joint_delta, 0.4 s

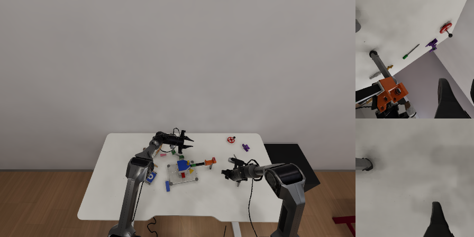R joints 13 116 -45 6 5 23, 335 -223 57, 26 8 -96, -25 -96 -14, 38. L joints -13 148 -115 -72 57 -33, 514 8 150, 15 -86 -48, 82 -16 55, 26. Camera -49 76 1019, 67 2 -75, 1 -100 -2

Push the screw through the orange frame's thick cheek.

R416471463453725546501 L500500500500500500499
